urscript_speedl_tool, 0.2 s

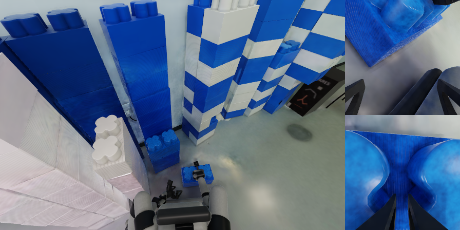R 208 1358 452, 8 93 37, 98 -14 14, 14. L 9 1360 314, 76 50 42, 65 -57 -50, 90. Camera 1546, -2 75 67, 100 3 0

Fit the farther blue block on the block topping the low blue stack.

speedl(in_tool([-0.025, -0.026, -0.011, 0.00, 0.01, -0.04]), a=5) # right
rq_move(201) # right
speedl(in_tool([0.000, 0.000, 0.000, 0.00, 0.00, 0.00]), a=5) # left
rq_move(2) # left
